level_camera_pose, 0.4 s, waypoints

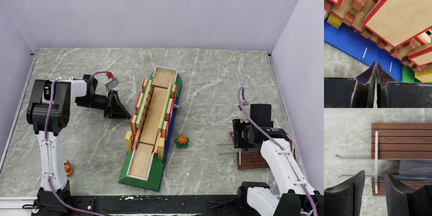R 311 899 413, -4 87 50, 100 0 7, 29. L -104 914 526, 98 15 -9, 2 -60 -80, 0. Camera 974, 3 85 52, 100 -3 0
R578725353496587550600500507029 L474728382598515491502440420000

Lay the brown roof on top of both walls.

R578725353496587549600500507030
